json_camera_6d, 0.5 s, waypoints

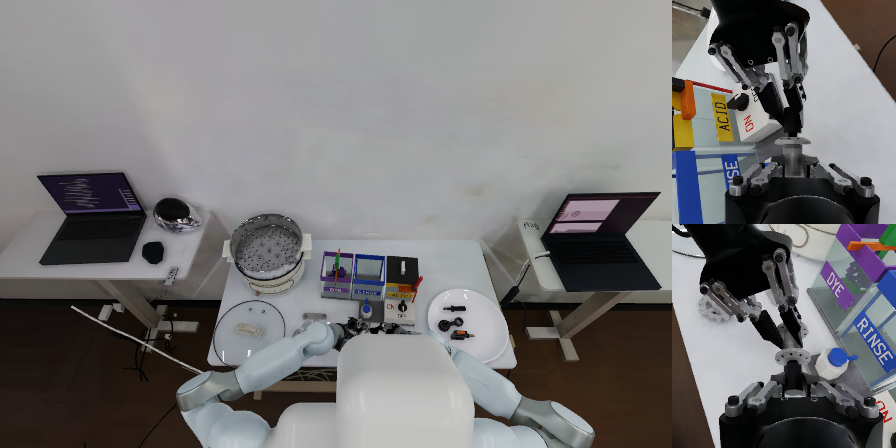R 142 396 1261, -49 9 87, 46 -82 34, 21. L 101 382 1273, 52 12 85, -36 93 9, 22. Camera 1339, -1 -64 -77
{"right": {"position": [0.142, 0.396, 1.261], "rotation": [-0.744, -0.563, -0.359, 0.458, -0.821, 0.340], "gripper": 0.021}, "left": {"position": [0.101, 0.382, 1.273], "rotation": [0.776, 0.347, -0.527, -0.356, 0.930, 0.088], "gripper": 0.022}}

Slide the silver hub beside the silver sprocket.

{"right": {"position": [0.152, 0.400, 1.258], "rotation": [-0.744, -0.563, -0.360, 0.458, -0.822, 0.338], "gripper": 0.000}, "left": {"position": [0.091, 0.378, 1.276], "rotation": [0.777, 0.346, -0.526, -0.356, 0.931, 0.087], "gripper": 0.000}}
